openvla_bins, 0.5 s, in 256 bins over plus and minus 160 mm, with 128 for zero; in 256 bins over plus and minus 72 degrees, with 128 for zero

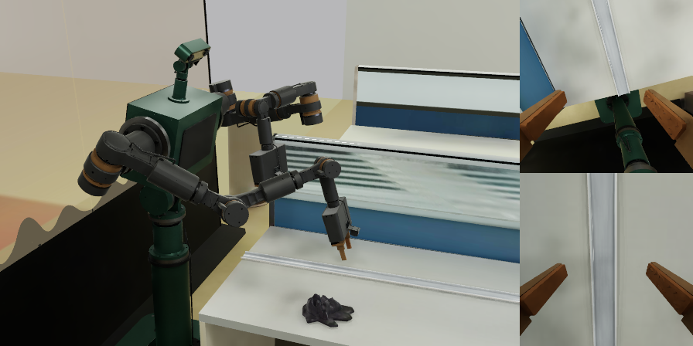R 262 235 1861, 28 93 23, -32 32 -89, 72. L 43 68 1931, 14 96 26, -57 29 -77, 72. Base. Camera 939, 0 -94 -34

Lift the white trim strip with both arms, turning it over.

128 128 128 128 128 128 255 101 156 126 129 125 130 255 128 128 128
